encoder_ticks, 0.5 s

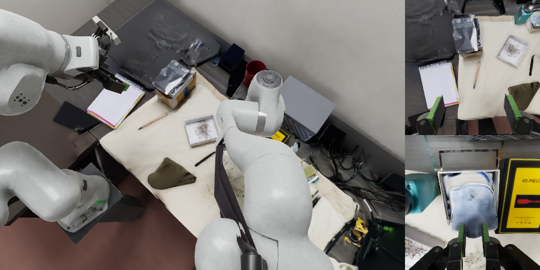R joints 17 37 12 -95 -12 130 30, 607 5 86, 1 -3 -100, 8 -100 3, 26. L joints 4 -62 6 -161 2 124 11, 344 353 384, 44 -1 -90, -3 -100 -1, 87. Camera 224 -91 987, 24 22 -94, 67 -74 0
2237,2473,2185,964,1915,3528,2394,26,2096,1341,2119,217,2068,3462,2170,87

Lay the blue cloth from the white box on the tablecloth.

2216,2332,2233,896,1953,3461,2302,0,2096,1341,2119,217,2068,3462,2170,87
